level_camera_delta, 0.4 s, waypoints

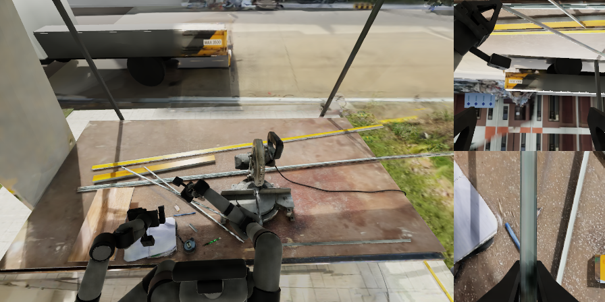R -253 990 572, -56 81 18, 39 7 92, 12. L -321 769 385, -5 60 80, -100 3 -9, 89. Camera 1187, -1 73 68, 100 1 0

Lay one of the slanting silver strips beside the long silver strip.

R568361491497476521488
